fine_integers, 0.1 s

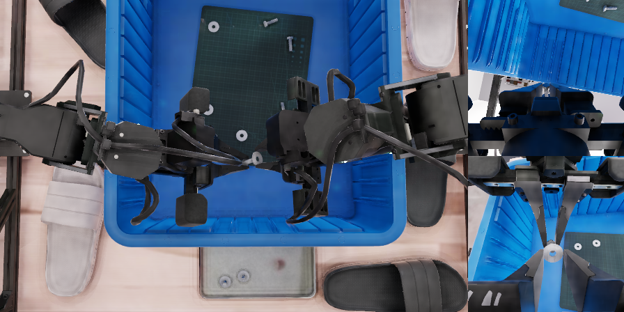R -81 -36 238, -14 72 -68, 98 2 -18, 20. L -86 -2 213, -8 -90 -43, 98 -1 -18, 10. Camera -118 -7 861, 6 2 -100, 0 -100 -2
-8080,-3551,23764,-17334,-16421,-5567,2009,-8633,-246,21274,14849,16572,-11291,1020

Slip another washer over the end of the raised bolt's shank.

-8083,-3422,23560,-17325,-16433,-5576,0,-8635,-255,21294,14845,16570,-11295,0
